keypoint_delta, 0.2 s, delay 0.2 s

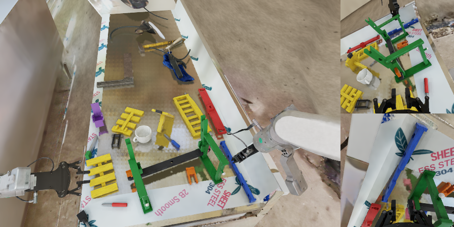R 220 597 370, -17 94 28, -81 3 -58, 22. L -236 554 277, 86 40 31, 14 40 -91, 18. Camera 694, 0 73 68, 100 0 0

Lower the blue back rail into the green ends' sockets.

R502508472528499501524499530 L500500500500498504501502495
